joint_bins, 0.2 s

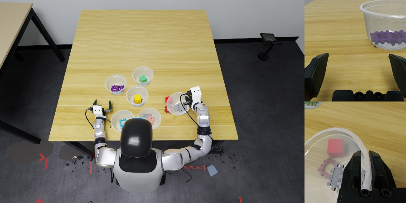R joints -43 -61 -8 -1 47 65 24, 379 -244 156, 79 29 -54, 35 -94 0, 10. L joints -22 20 17 23 -14 -10 -15, 380 276 46, 100 5 -6, 4 -100 -6, 82. Camera -119 -49 1028, 46 1 -89, 4 -100 1

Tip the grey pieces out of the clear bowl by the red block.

68 142 192 176 79 97 129 14 128 128 128 128 128 128 128 255
